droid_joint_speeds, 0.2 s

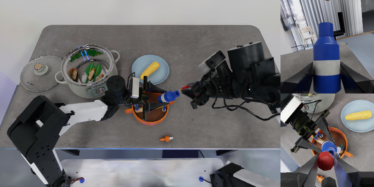R joints 23 68 85 -68 -22 -9, 243 -140 305, 38 56 -74, 67 -72 -20, 22. L joints -39 107 52 54 54 14, 273 -94 190, -5 -100 0, -98 5 -20, 38. Camera -3 3 739, 47 0 -88, -2 -100 0

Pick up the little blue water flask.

[-0.17, 0.07, 0.05, -0.31, -0.05, -0.43, 1.00, -0.02, -0.10, -0.27, 0.47, -0.26, -0.35, 1.00]
